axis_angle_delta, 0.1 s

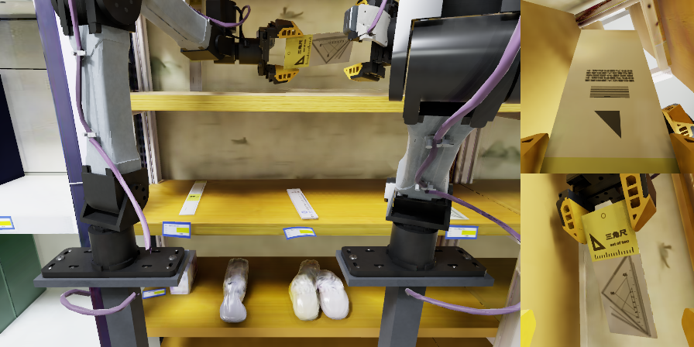R 248 -183 365, 77 63 -8, 15 -6 99, 92. L 336 -79 357, 6 -100 -2, -38 -4 93, 73. Camera -413 2 293, 96 0 -29, 0 -100 0

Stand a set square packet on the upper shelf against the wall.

right position: -0.1 0.0 1.0; rotation: -0.48 -0.86 0.18 3.3; gripper: 9.3
left position: -1.0 -0.1 0.6; rotation: -0.04 1.00 -0.03 29.0; gripper: 6.8
